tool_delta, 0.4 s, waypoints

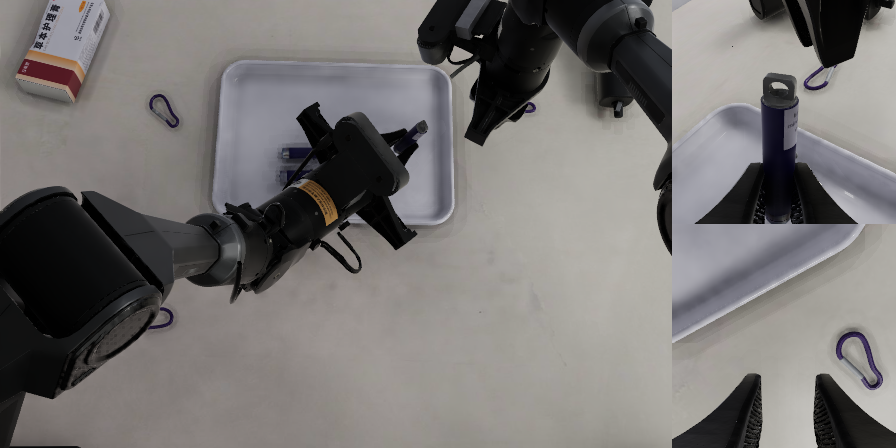R 179 783 403, -2 100 -1, 51 2 86, 24. L 78 789 358, 66 40 64, 60 23 -76, 11. Camera 856, 1 94 33, 100 -1 0

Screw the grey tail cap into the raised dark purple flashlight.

R470559543501495430501 L488452476487444536489
